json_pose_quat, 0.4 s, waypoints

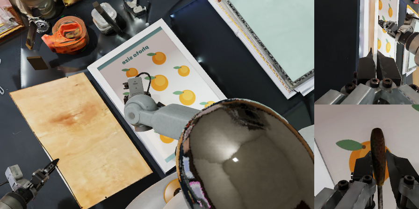R 503 -54 34, 45 -14 -88, -30 -96 0, 15. L 371 273 228, 41 -73 -55, 8 -57 82, 3. Camera 46 110 1500, 25 -14 -96, -48 -88 0
{"right": {"position": [0.503, -0.054, 0.034], "rotation": [0.037, 0.959, -0.145, 0.240], "gripper": 0.015}, "left": {"position": [0.371, 0.273, 0.228], "rotation": [0.443, 0.871, 0.130, 0.169], "gripper": 0.003}}

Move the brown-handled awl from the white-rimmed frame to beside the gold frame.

{"right": {"position": [0.503, -0.060, 0.059], "rotation": [0.038, 0.959, -0.145, 0.239], "gripper": 0.005}, "left": {"rotation": [0.444, 0.871, 0.130, 0.168], "gripper": 0.000}}
